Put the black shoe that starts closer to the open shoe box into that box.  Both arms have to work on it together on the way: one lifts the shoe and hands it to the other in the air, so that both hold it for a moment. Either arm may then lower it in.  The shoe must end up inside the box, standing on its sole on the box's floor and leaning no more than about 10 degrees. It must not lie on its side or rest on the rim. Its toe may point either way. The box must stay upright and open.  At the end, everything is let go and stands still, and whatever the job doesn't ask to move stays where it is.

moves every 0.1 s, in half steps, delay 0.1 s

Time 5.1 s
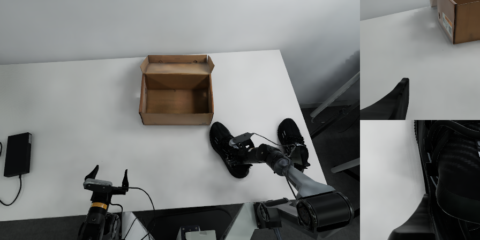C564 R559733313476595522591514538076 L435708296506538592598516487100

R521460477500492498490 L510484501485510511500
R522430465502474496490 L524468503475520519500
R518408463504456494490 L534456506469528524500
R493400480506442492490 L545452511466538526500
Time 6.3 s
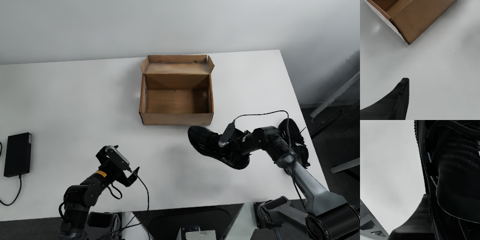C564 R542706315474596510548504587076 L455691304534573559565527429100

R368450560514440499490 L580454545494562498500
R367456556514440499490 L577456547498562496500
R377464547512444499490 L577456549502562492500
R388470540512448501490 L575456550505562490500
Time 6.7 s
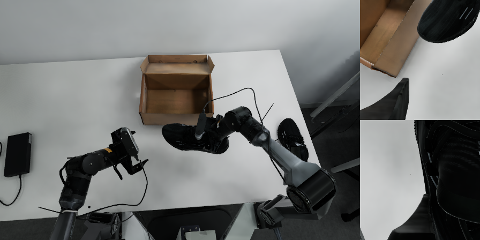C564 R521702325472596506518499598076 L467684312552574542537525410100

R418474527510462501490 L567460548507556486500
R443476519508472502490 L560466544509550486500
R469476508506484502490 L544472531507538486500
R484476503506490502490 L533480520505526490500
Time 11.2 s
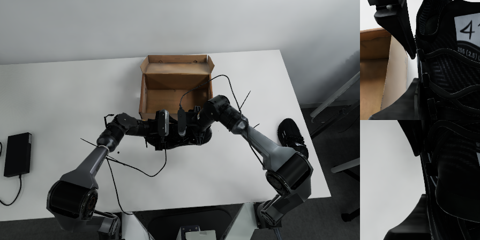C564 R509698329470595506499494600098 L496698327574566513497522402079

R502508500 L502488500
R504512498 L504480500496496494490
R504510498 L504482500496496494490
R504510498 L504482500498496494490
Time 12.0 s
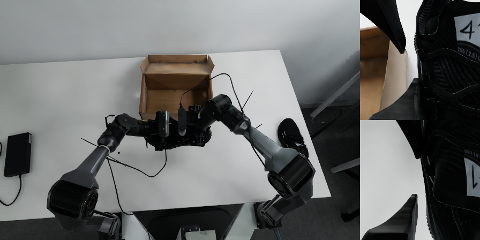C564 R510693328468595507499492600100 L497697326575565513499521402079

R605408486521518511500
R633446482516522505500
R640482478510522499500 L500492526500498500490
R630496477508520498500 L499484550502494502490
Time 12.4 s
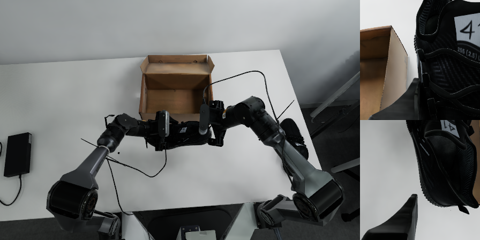C564 R532680325465591523513480597100 L497695328576564514499522402079

R593500481506514498500 L499472592502490502490
R563500488504510498500 L495468622502486504490
R533502492 L494472642500482506490
R516502495 L491478648500482506490
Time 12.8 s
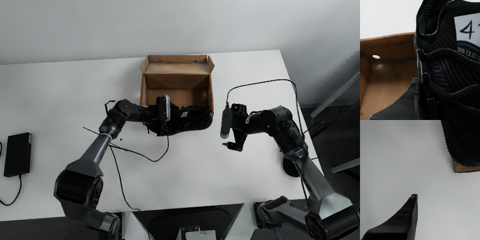C564 R542680323467590528518477596100 L498689345575563520505524403079

R508502496 L491492650500480506490
R506502498 L491504650500480504490
R506502498 L492514640500482504490
R504502498 L493516628500482504490
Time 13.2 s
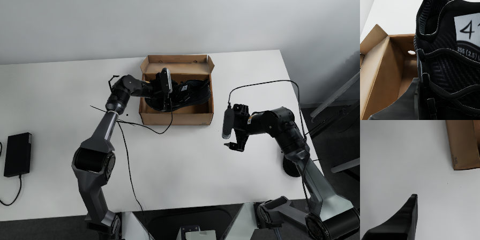C564 R542680323468590528518477596100 L498687370572564527514524404079

R504502498 L493516594502486504490
L492512568502490504490
L494508538502492504490
L493504522502494502490
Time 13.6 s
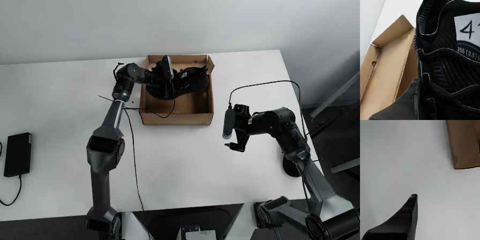C564 R543680323468590528519478596100 L498689381570565529518524405079

L493504512
L495504512
L495504512
L495502512
L495502512
L495502512
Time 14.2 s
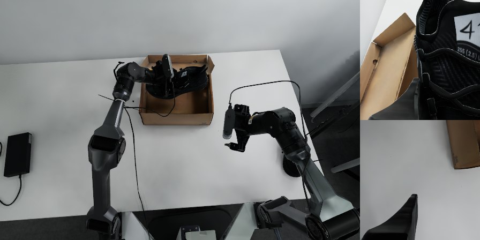C564 R543680323468590528519478596100 L497690382569566530518524405079

L495500510
L498498506
L500496504
L500498500
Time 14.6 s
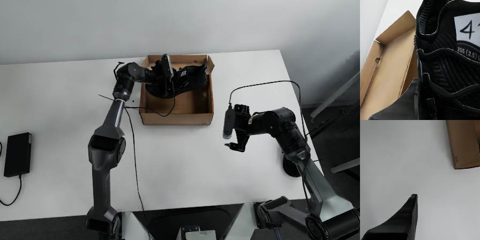C564 R543680323468590528519478596100 L497690383569566531520525405079

hold
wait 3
L498516500496500496490
L498530500494500492490
L496566506486498491490
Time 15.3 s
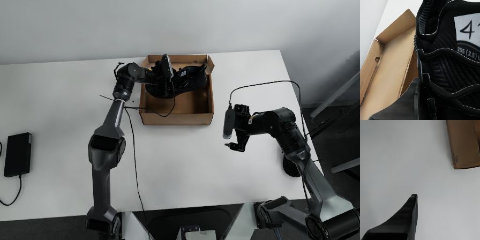C564 R543680323468590528519478596100 L496694383569565530521522405079

L497594512478500491490
L499618516471500490490
L499634514467500490490
L500624506470502492490
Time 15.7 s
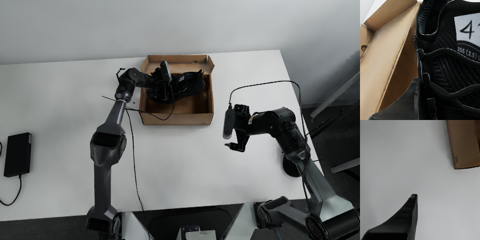C564 R543680323468590528519478596100 L495710386571566524523510403079

L502606500476504493490
L506574496486504493490
L506554494494504496490
L506534492496504496490
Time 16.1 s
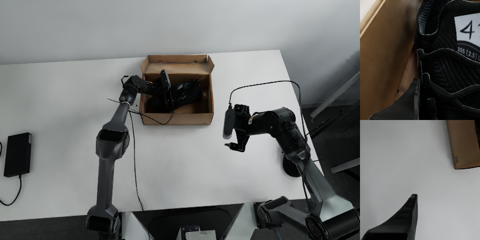C564 R543680323468590528519478596100 L495726386572567518523500403079

L506524494
L504514494
L504510492
L504508492
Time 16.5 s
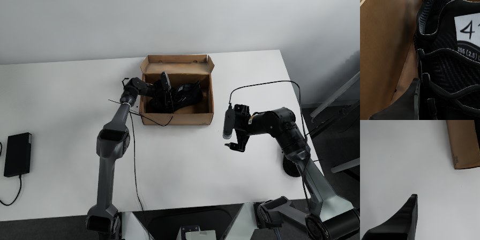C564 R543680323468590528519478596100 L495728386573566518523501403079

L504508492
L504508492
L504508492
L504508492
L502508492
L502506494
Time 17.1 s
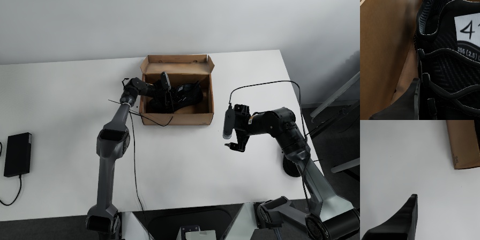C564 R543680323468590527519478596100 L495728387574565518523500403079

L502506496
L500506496
L500506496
L500504496
L500504498
L498504498
L498504498
L500504498
L500504498
L500504498
hold
L498504498
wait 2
L500502498500500500522
L500502498500500500522
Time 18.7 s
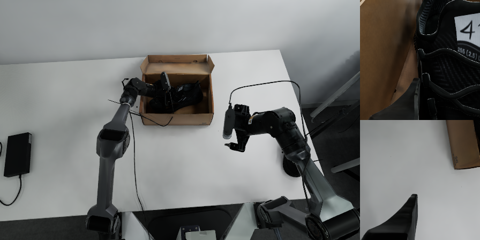C564 R543680323468590527519478596100 L495728386574565518523500403081

L500502498500500500518
hold
hold
L500496502
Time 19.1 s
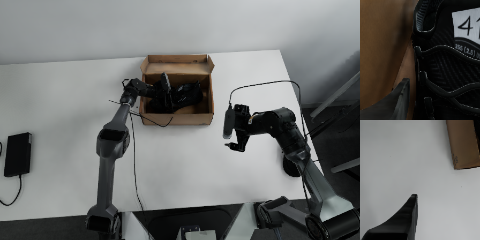C564 R543680323468590527519478596100 L495729386574565517523499403099

L500496504
L492478502
L482458501
L468424494504498500500
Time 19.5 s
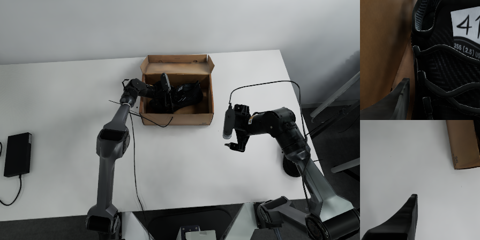C564 R543680323468590527519478596100 L495727386574565517523500403099

L453402489504496500500
L437384480506492500500
L430376472508488500500
L434382470508486502500
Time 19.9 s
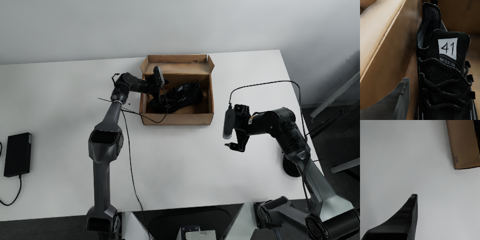C564 R543680323468590527519478596100 L487709383574564522526503404099

L440392470510488501500
L455424477506490500500
L467450482504492502500
L482476491
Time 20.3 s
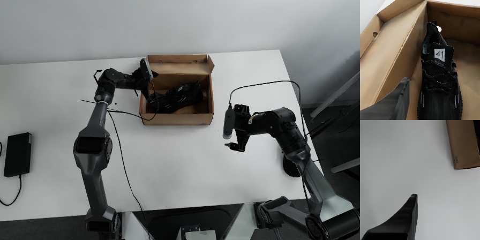C564 R543680323468590527519478596100 L479694380572562530532509406099

L490492493
L494500498
L494502498
L494500500
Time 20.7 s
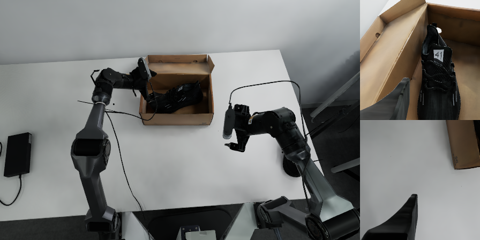C564 R543680323468590527519478596100 L479693379572562531532509406099

L494500500
L494498500
L496498500
hold
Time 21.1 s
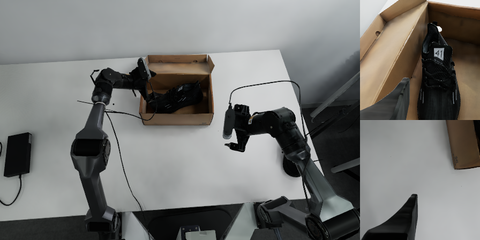C564 R543680323468590527519478596100 L478693379572563531533509406099

hold
hold
hold
hold
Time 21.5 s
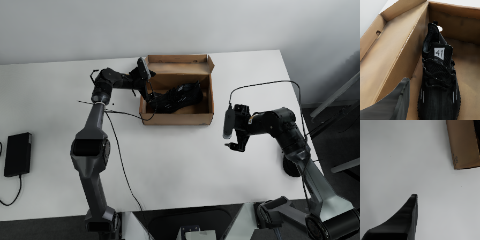C564 R543680323468590527519478596100 L478693379571563531533509406099

hold
hold
hold
hold
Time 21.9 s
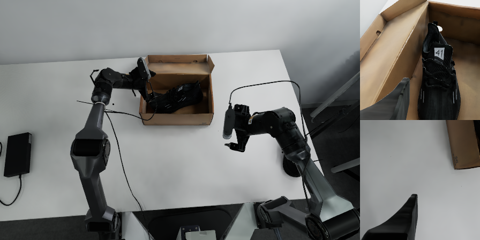C564 R543680323468590527519478596100 L478693379571563531533509406099

hold
hold
hold
hold
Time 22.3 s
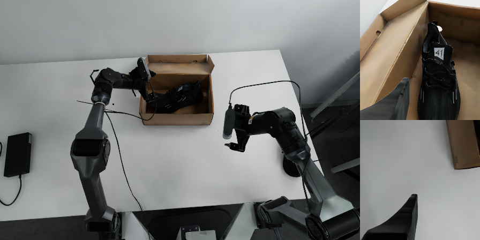C564 R543680323468590527519478596100 L478693379572563531533509406099

done
